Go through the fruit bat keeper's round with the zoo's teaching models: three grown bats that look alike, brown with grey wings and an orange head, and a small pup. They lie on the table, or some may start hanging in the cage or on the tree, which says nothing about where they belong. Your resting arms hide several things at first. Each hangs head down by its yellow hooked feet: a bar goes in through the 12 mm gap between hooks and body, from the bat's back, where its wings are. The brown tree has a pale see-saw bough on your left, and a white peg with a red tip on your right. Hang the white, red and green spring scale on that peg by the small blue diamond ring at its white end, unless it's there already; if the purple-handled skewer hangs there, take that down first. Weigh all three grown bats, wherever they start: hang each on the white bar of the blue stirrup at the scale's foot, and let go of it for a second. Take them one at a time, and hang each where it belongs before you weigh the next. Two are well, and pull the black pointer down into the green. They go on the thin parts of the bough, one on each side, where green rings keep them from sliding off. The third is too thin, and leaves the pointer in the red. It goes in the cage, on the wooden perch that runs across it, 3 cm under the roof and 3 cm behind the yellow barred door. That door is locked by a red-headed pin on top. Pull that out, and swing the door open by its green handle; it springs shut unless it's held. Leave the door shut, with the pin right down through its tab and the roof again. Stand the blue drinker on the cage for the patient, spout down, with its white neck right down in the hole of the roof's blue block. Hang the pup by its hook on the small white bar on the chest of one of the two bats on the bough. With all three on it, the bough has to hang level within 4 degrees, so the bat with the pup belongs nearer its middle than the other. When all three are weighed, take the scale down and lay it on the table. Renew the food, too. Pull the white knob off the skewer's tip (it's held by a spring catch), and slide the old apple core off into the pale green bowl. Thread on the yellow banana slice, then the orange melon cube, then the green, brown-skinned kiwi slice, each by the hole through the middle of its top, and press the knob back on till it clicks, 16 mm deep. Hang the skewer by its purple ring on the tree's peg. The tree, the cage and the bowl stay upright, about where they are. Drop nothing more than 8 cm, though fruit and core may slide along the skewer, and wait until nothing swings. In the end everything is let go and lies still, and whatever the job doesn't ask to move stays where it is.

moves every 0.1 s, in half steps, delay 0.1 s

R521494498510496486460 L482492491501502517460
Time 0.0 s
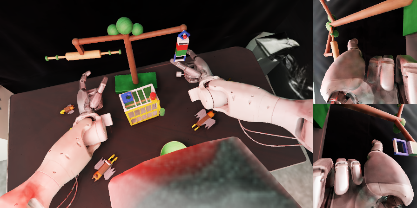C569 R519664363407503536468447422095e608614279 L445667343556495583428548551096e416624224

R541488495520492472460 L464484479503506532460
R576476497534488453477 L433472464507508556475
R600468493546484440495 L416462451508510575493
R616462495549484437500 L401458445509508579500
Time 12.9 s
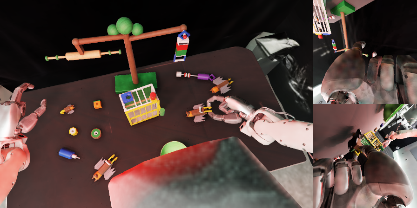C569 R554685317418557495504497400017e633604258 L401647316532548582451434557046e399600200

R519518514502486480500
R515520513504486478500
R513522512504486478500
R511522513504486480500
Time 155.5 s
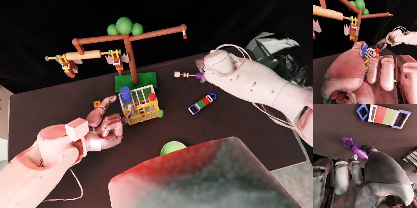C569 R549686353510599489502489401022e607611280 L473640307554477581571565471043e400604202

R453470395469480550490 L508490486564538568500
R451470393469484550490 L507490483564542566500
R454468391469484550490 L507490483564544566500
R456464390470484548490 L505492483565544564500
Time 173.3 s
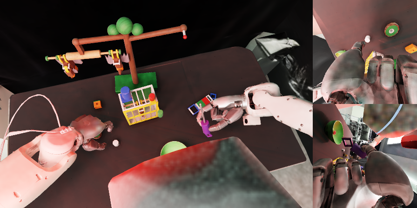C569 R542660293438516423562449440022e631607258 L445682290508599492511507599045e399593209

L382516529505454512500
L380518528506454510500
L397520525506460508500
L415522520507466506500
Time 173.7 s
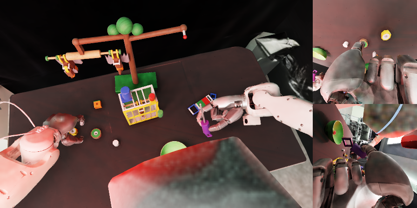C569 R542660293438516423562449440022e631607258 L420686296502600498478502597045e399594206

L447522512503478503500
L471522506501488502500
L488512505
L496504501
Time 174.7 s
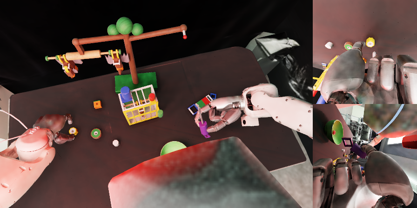C569 R538661291438517423562449440022e630609259 L412693298500600500467500594045e400597209

R400510457504496501490 L501532498
R388510449 L500528500
R384510448501498502490 L500522500
R381508450 L500510500
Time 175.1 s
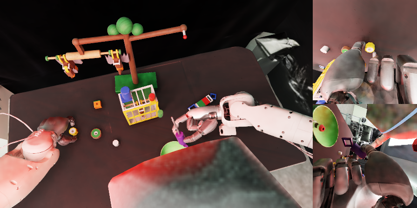C569 R515663281440519422563451440022e623617263 L412699298500600500466500594045e400599211

R381508450498500501490
R397506458496504501490 L500500500500500500460
R410504464496504499490 L500500500500500500460
R438502476 L500500500500500500476
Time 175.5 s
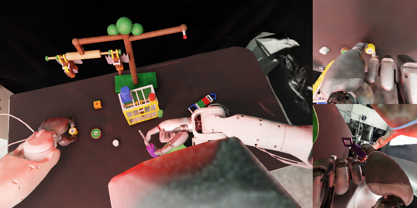C569 R493665273438518423561449439022e614626267 L412699298500600500466500594027e401599211

R458500486496502499490 L500500500500500500476
R481502495 L500500500500500500476
R497500497
hold
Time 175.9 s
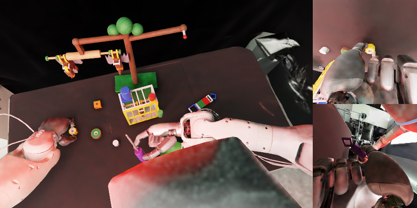C569 R487665271438517423560448440022e609629268 L412699298500600500466500594027e400599211

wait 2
L500480500
L500458500
L506442500499502498490
L515434500497504497490
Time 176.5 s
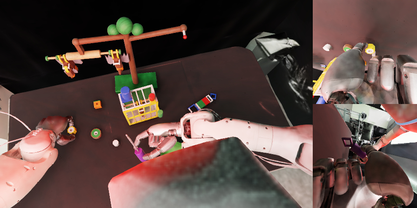C569 R487665271438517423560448440022e609629268 L413692297501600499467501594027e399596208

L542424497493510490490
L568414494488516482490
L579412491487522480490
L584412490487524480490
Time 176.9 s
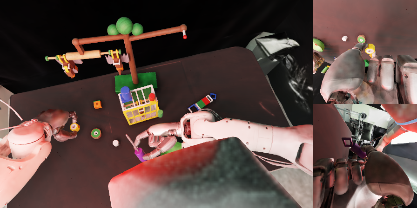C569 R487665271438517424560448440022e609629268 L428672296514598489481513597027e398590205

L584414489487526480490
L585414487489528480490
L585414487490528483490
L585414487490528483490
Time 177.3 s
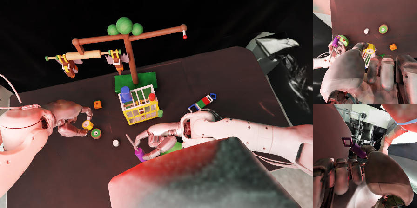C569 R487665271438517423560448440022e609629268 L445655293523595478501522597027e398586206

L585414485491528481490
L584412482491528481490
L580420481492526483490
L574432481494524486490
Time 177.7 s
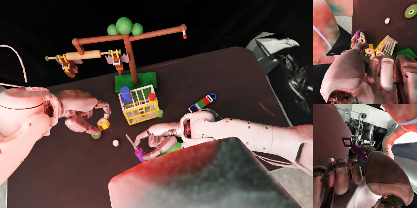C569 R487665271438517423560448440022e609629268 L463637289531589466525527593027e399583211

L560458480495520488490
L547480480498514491490
L528504483499506496490
L513520489
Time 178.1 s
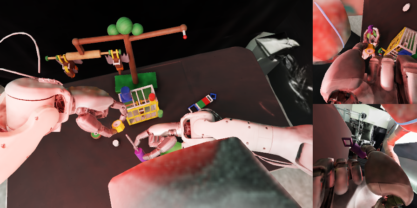C569 R487665271438517423560448440022e609629268 L473632285533586461536527589027e400581214

L504516495
L501504498
hold
hold
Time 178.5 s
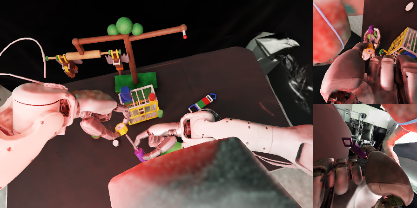C569 R487665271438517423560448440022e609629268 L474634284533586461536527589027e400582214

hold
L503510497501500502490
L508518492503500503490
L508518492
L505516495
L504516495
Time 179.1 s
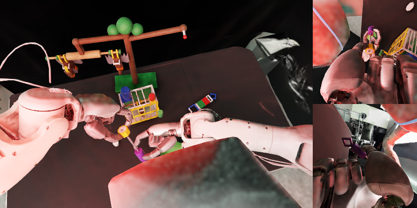C569 R487665271438517423560448440022e609629268 L476637283532587462536526590027e400583214

L504514493
L507518491
L509524490
L509524490
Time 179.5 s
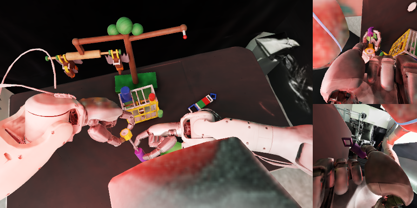C569 R487665271438517423560448440022e609629268 L477641281532587462536526590027e400584214

L507522490
L504514495
L501504498
hold
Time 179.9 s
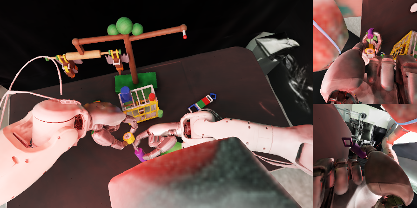C569 R487665271438517424560448440022e609629268 L478644280532587462536526590027e400585213

hold
L499500502502500501522
L500500500502500501522
L500500500500500500519
hold
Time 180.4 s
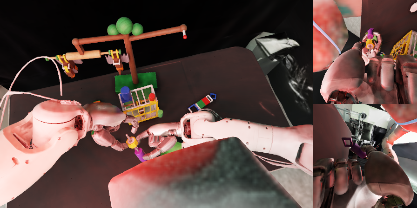C569 R487665271438517424560448440022e609629268 L478644280532587463536526590043e400585213

hold
hold
hold
L492482508
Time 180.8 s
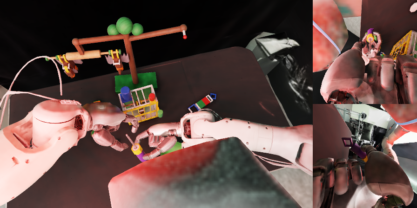C569 R487665271438517424560448440022e609629268 L478644280532587463536526590043e400584214

L485464517
L483454522
L483450524
L476470526501496504500
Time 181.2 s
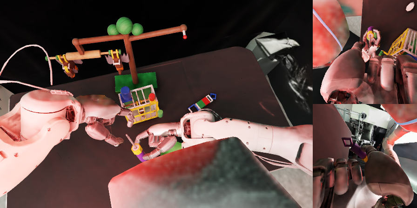C569 R487665271438517424560448440022e609629268 L475635284532587462536526590043e400583214

L471492529500492506500
L457532542503482511500
L444566551504476516500
L439584553504472516500
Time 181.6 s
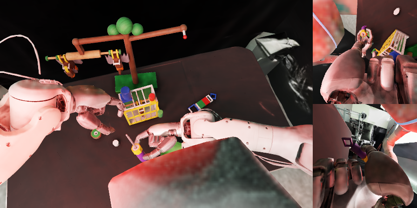C569 R487665271438517424560448440022e609629268 L465640293529590468522527594043e401583216

L439592555506470516500
L439594553508470517500
L441594554508470517500
L444594557508468515500
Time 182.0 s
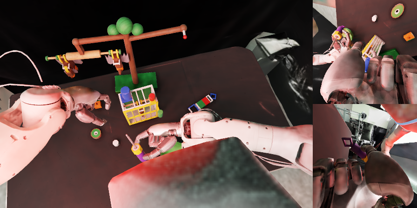C569 R487665271438517424560448440022e609629268 L452660305524595479497523597043e402588220

L444594559511468513500
L443590561514472518500
L445586563515474521500
L456572560514484523500
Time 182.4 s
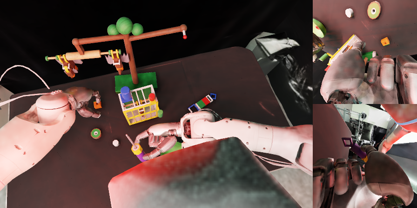C569 R487665271438517424560448440022e609629268 L438681321512599495471509595043e407596228

L464558554512494524500
L476540539507500519500
L488530521504504514500
L497514510502502507500
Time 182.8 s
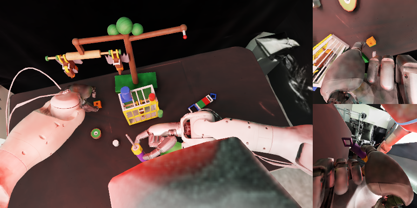C569 R487665271438517424560448440022e609629268 L433689328500600500470500595043e412600234

L501504502
hold
hold
hold
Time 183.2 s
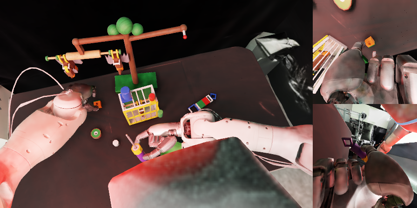C569 R487665271438517424560448440022e609629268 L433689328499600500470500595043e413601236

hold
L502516501501506498500
L501532502501512498500
L501536502500512500500
L503534503500510500500
L502528501
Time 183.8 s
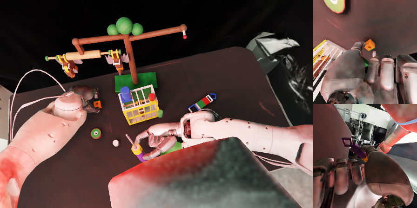C569 R487665271438517424560448440022e609629268 L434696328500600500478500598043e415604237

L500522500
L500510500
hold
L499500502501500502460
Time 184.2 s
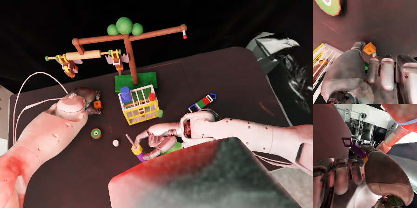C569 R487665271438517424560448440022e609629268 L434699328501600499479501598043e416606238

L498500501501500502460
L500500500500500500476
L500500500500500500476
L500500500500500500476
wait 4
L500480500
L500458500
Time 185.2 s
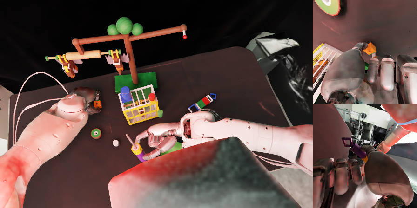C569 R487665271438517423560448440022e609629268 L434696328500600500479500598027e415604237

L501450496499496496490
L505450491498492491490
L519444468492488477490
L536436446486484463490
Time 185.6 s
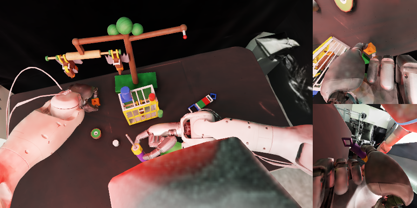C569 R487665271438517423560448440022e609629268 L437686325510599497474506596027e410599232

L545422438484498468490
L551414438484512475490
L554408441487522480490
L556406443490530485490
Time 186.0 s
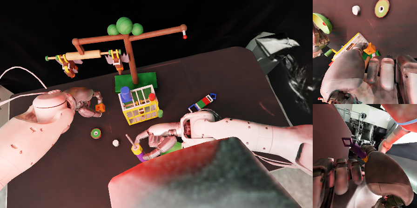C569 R487665271438517424560448440022e609629268 L448668311529594483483522596027e404592223

L555404445491532487490
L553404446493534488490
L555404447496534486490
L555404445496534486490
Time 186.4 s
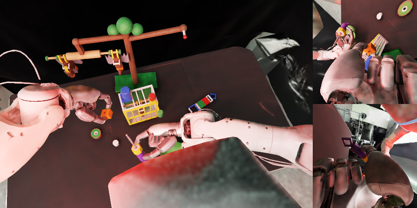C569 R487665271438517424560448440022e609629268 L460648299532590470510528596027e402586218

L553414446497532487490
L550424450499530489490
L542450456498522491490
L535476464498516493490
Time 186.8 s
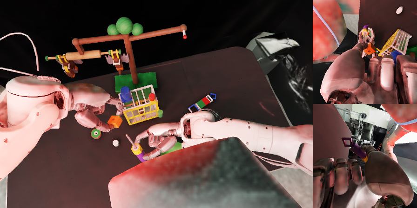C569 R487665271438517423560448440022e609629268 L471632288532587462533527590027e401582215

L522502475499508496490
L513518485e499494498
L504516493e500492500
hold
